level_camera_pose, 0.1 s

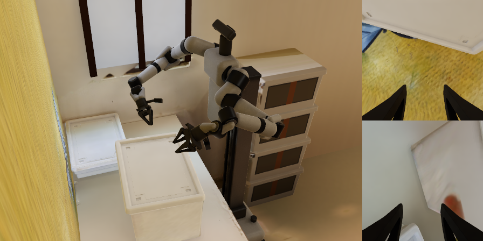R -162 1127 1625, 40 72 -57, -8 -59 -80, 44. L -17 929 1176, -79 61 2, 22 31 -92, 44. Camera 1381, 0 56 83, 100 0 0
R459782656540572443492441420044 L496732544421561502522531408044

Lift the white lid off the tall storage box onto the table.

R459782654542567439488438423045 L498733542420559504523536410045
